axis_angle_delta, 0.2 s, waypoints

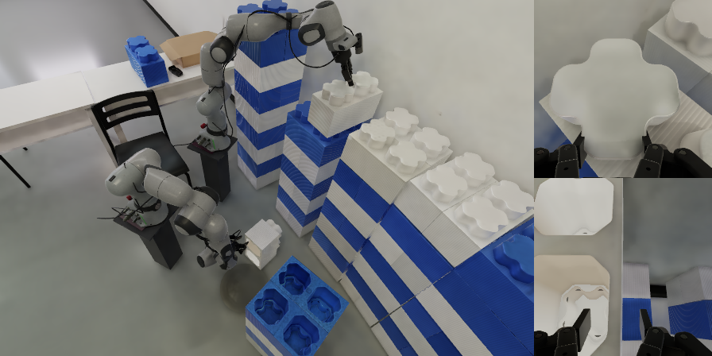R 396 -76 246, 24 83 -51, -96 28 0, 54. L 666 464 1148, 52 14 -85, 26 -97 0, 54. Camera 830 -780 1866, -26 58 -77, 89 46 5

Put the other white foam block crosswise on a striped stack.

right position: 0.5 1.6 -1.7; rotation: -0.48 -0.40 0.78 0.1; gripper: 5.4
left position: -0.3 0.0 -1.1; rotation: 0.17 -0.07 0.98 0.7; gripper: 1.5
